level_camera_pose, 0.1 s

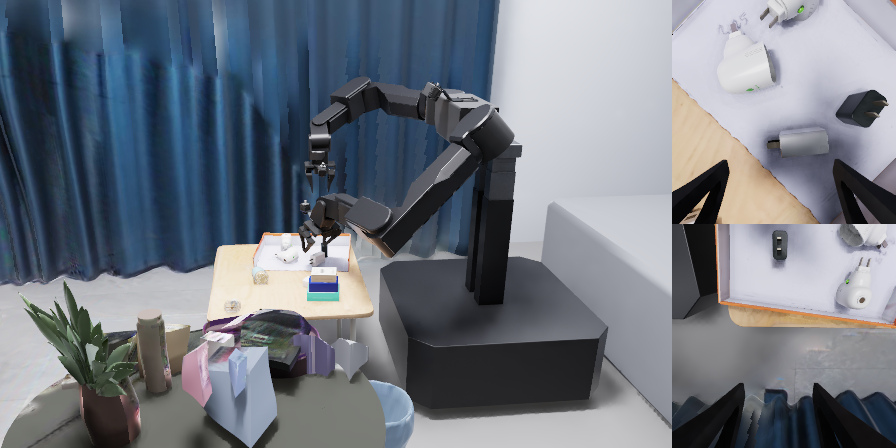R -54 620 2053, 1 100 0, -99 1 -11, 52. L -67 748 1848, -27 92 30, 74 0 67, 81. Camera 824, 0 34 94, 100 0 0
R487655763501600500401501489052 L483687712473592530574500567081

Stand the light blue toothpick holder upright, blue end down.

R487655763501600500401501489053 L476684704469588535578503562082
